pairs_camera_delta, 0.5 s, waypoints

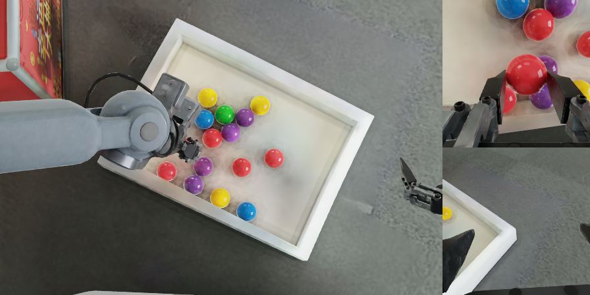R 340 6 963, -18 -67 72, 97 -23 4, 101. L -64 2 1106, 18 12 98, 88 42 -22, 38. Camera 1188, 0 -19 -98

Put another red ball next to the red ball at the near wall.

L: position x=-22 y=+1 z=+31 rotation rx=-0.2 ry=-0.3 rz=+0.0 grip=-6
